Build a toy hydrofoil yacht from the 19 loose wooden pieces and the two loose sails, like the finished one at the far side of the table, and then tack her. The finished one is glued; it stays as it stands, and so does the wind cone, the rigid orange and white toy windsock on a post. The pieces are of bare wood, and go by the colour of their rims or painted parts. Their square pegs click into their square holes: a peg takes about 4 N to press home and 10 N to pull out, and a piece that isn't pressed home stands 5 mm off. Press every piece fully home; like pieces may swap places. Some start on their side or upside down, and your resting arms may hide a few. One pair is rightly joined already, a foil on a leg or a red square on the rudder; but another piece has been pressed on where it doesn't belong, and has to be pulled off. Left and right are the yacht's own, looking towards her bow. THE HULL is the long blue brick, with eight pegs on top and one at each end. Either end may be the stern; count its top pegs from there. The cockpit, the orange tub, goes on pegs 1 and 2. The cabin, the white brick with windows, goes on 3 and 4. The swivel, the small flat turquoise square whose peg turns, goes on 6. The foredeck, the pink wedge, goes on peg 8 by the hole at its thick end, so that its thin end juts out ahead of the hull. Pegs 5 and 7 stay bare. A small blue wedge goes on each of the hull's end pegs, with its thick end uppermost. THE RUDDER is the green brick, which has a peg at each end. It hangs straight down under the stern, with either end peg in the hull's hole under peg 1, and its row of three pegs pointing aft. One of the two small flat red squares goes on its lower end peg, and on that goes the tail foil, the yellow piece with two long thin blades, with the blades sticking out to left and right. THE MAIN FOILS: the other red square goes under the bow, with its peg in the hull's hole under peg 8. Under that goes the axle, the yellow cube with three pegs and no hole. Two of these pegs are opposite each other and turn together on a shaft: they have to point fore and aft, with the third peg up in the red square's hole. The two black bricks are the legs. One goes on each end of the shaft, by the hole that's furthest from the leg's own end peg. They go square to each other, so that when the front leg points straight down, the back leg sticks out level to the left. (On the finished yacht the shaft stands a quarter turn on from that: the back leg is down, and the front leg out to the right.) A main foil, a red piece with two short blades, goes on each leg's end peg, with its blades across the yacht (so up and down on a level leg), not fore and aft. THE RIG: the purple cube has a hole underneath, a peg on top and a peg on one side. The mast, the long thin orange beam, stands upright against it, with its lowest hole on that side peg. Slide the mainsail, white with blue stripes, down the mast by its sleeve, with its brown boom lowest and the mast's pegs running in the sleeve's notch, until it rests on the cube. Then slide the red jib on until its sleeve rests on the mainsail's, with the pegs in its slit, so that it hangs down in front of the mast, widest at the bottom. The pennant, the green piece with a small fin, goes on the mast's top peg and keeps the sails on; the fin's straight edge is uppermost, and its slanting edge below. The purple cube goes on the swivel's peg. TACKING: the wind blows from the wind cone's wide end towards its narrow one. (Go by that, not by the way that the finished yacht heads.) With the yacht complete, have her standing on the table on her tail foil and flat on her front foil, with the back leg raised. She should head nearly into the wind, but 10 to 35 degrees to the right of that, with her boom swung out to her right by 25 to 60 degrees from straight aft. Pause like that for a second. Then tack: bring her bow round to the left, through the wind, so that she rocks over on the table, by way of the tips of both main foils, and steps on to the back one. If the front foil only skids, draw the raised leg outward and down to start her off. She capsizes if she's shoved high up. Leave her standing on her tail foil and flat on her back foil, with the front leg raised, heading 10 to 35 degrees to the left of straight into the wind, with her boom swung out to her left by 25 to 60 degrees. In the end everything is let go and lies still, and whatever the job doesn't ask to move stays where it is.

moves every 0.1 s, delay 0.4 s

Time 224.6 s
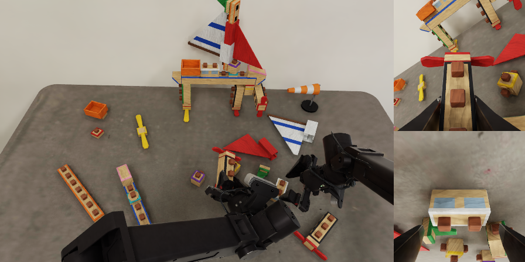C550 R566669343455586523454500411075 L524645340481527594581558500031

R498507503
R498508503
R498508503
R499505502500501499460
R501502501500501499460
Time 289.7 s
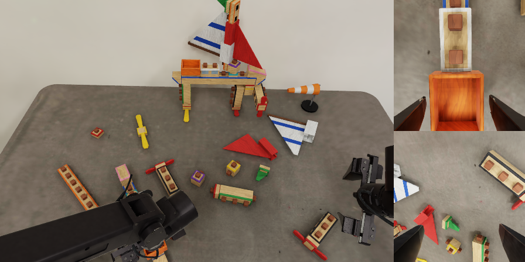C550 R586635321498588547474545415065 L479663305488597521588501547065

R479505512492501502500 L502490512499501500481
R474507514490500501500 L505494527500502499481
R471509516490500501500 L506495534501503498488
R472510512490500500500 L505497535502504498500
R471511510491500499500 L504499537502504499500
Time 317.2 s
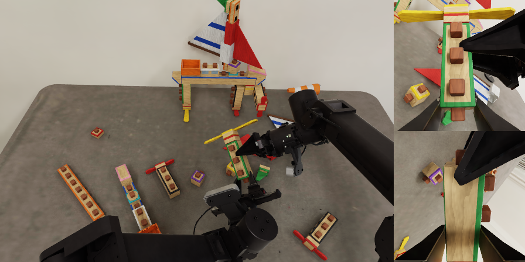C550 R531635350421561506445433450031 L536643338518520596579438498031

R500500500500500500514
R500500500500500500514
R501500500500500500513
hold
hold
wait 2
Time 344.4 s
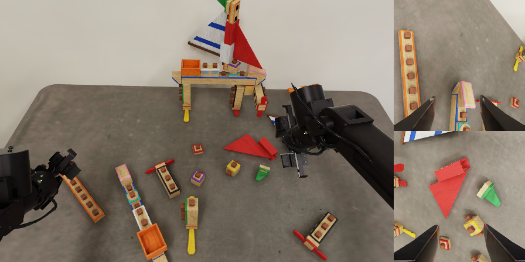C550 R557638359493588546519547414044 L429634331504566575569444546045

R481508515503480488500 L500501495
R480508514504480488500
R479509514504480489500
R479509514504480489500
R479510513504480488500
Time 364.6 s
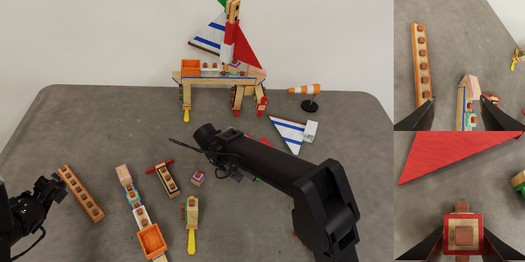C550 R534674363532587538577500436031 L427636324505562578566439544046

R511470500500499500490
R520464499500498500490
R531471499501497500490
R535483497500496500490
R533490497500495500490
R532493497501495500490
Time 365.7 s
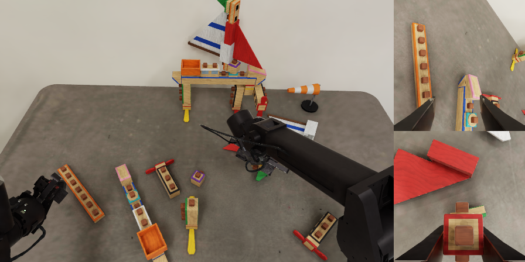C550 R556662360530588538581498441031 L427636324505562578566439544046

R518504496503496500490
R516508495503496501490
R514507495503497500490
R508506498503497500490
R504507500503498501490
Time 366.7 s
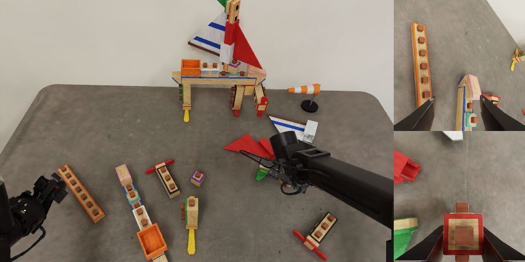C550 R574671352527587541585498448031 L427636324505562578566439544046

R499505503
R499505503
R498505503
R498503503
R499501502
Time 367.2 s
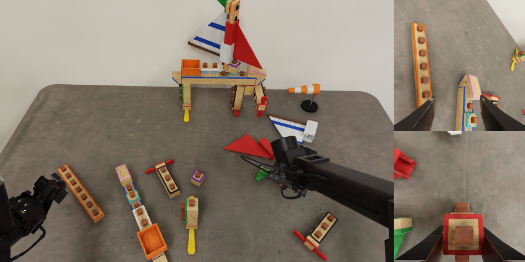C550 R574673352527587542586499448031 L427636324505562578566439544046

hold
hold
hold
hold
hold
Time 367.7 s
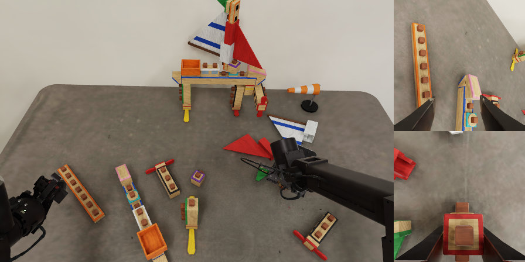C550 R574674352527586543586499448031 L427636324505562578566439544046

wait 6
R499501500500500500515
R499501500500500500515
R499501500500500500513
R499497501
R499497501
R499497501
R500498500
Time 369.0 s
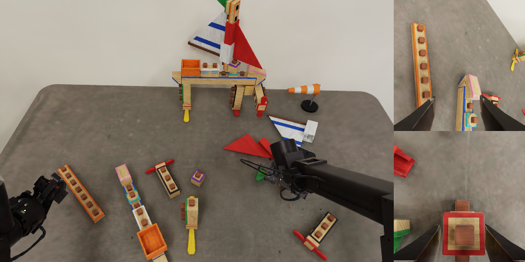C550 R574675352526587543586499449044 L427636324505562578566439544046

R499490496 L505501502497501499500
R498482491 L509502503494502498500
R495477488 L514503504489504498500
R495477487 L517504504486504498500
R498475485499501500500 L521506504484505498500
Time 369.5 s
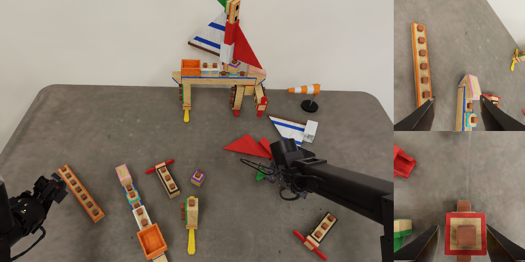C550 R573674352526586543586500449044 L428636324505563577566439545046

R501473484499502501500 L524508504482505499500
R511473482499503505500 L522508502483505500500
R518475480499504508500 L519508500484504501500
R520478481499505510500 L516507499486503502500
R518480479499504510500 L517507499487503503500
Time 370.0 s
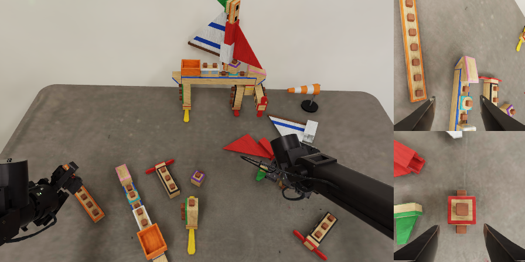C550 R571662347525586544585501448044 L438637327515577561568447550046

R517480477499503511500 L518507499486503504500
R516481478499503510500 L516507499487503504500
R513481476500503510500 L518509497486504505500
R513480473501503511500 L521510496485505506500
R508486480501502508500 L516508496489504505500
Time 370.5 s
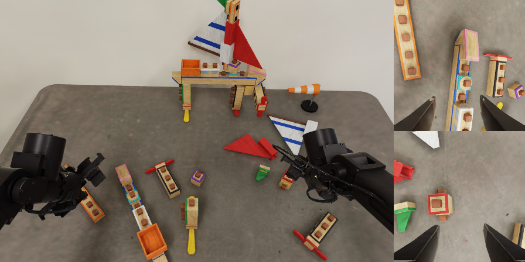C550 R580649338516589543579515441044 L448640328517589542574460554046

R506489481501501507500 L515509494488503506500
R506488478502502508500 L518509494487504508500
R505489483502501506500 L513508494490503506500
R502492486501500505500 L510508493491503507500
R501492485501500506500 L511507494491503508500
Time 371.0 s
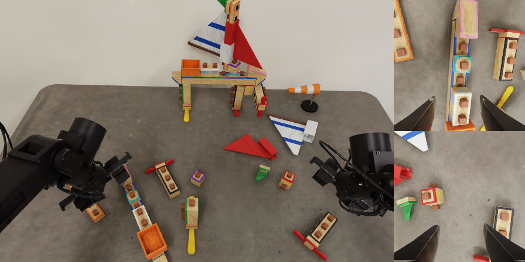C550 R585641328506589545573527437044 L457644328514596523580476554046

R501493488501501504500 L510508494492503506500
R499497494 L506507493493502506500
L505507495494502506500
L506508495494502506500
L502505495496501504500
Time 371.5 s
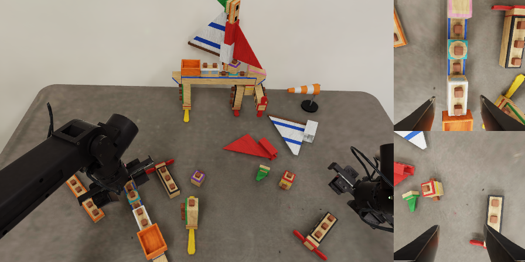C550 R587636321500588548568535436044 L465647326507599508586490550046

L499505496497500504500
L498507497498500503500
L498509498498500503500
L498509498498500503500
L498510498499500503500
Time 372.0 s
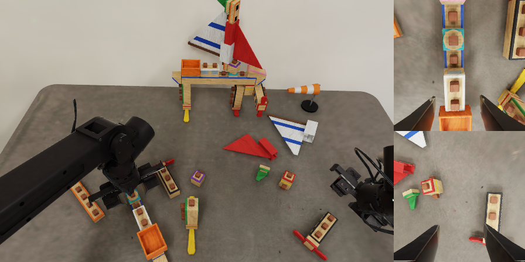C550 R587636320500588548568535436044 L468650325503600503588496548046

L498507498499500503500
L497504499
L497502499
L497502499
L497502499
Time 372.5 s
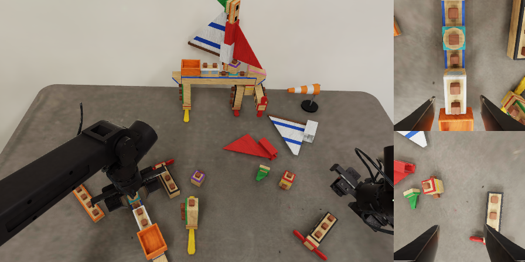C550 R587636320499588548568536436044 L469653324501600501588498547046

L497502499
L497501499
hold
hold
hold
hold
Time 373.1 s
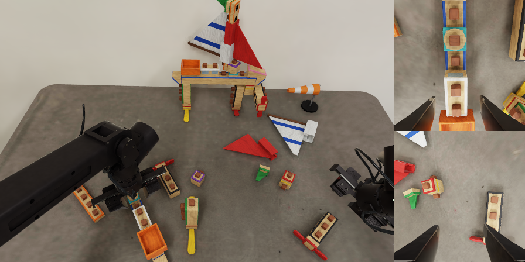C550 R587636320499588548568535436044 L468653324500600501588500547046

hold
L500507500
L500514500
L500520500
L500520501
L500516501
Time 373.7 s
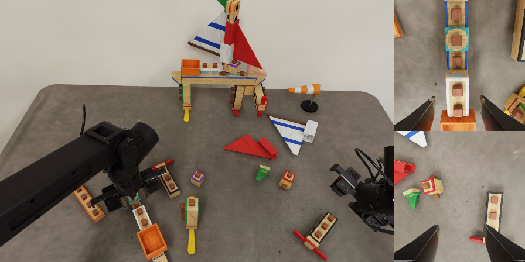C550 R587636320499588548568535436044 L468654324499600500588501547046

L500513502
L500511502
L500510502
L500509501
L500509501
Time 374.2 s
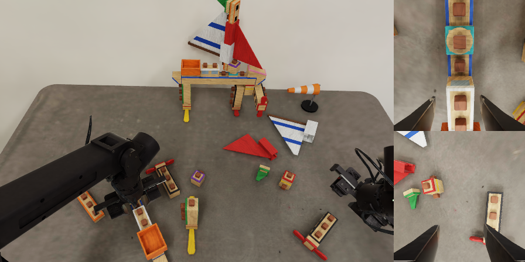C550 R587636320499588548568535436044 L468662323499600500588501547046

L500509501
L500508501
L500505501500500500460
L499502501500500500460
L499501501500500500468
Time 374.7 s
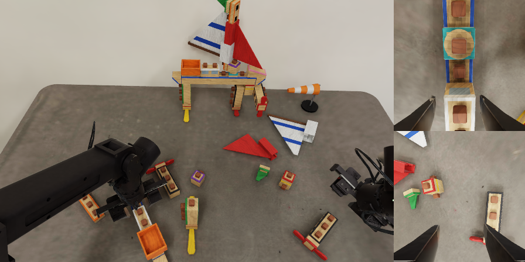C550 R587636320499588548568535436044 L468666323499600500588501548046

L499501501500500500470
L499501501500500500470
L499501500500500500470
hold
hold
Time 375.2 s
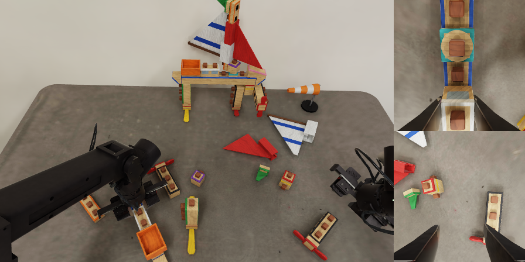C550 R587636320499588548568535436044 L468667323499600500588500548031

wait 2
L499490500
L499479500
L494465504500507500490
L489458507500513499490
L483461506500519499490
L482465502499522500490
L483469499499524500490
L484471498500524499490
L485476496500524499490
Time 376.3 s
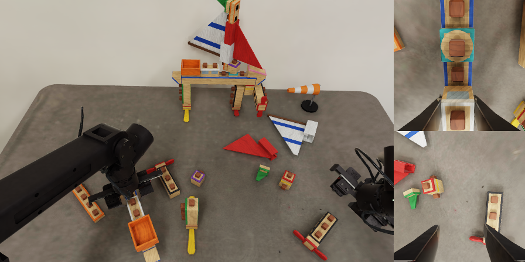C550 R587636320499588548568535436044 L463654327499600501593501537031

L487480494500524498490
L490486493500524498490
L491489492500524498490
L494493491500524498490
L495497489500524498490
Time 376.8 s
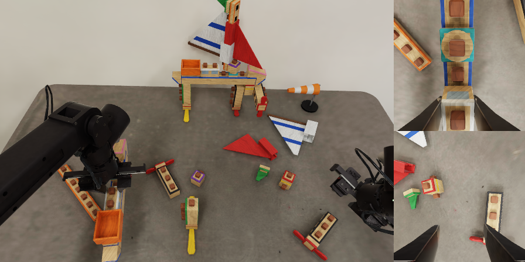C550 R587636320499588548568535436044 L454644327498600500600502503031

L497500488500524498490
L497502489501524497490
L498504490501524497490
L499504490502523497490
L500505490502524497490
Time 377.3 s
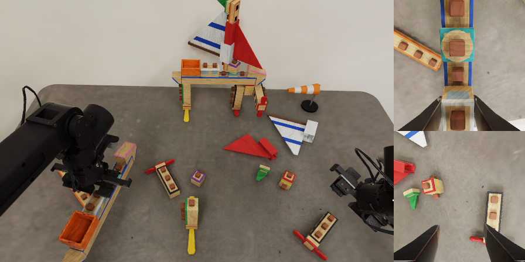C550 R587636320499588548568535436044 L448643322497600499594502465031

L500505490501524497490
L500506490501524497490
L500506490501523497490
L500506489502523497490
L501507489502523497490
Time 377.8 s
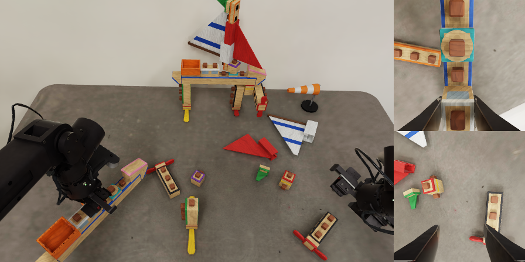C550 R587636320499588548568535436044 L444647316498600499575501434031

L501507489501524497490
L501508490501524497490
L501508490501523496490
L501509489502523496490
L502509490502522496490
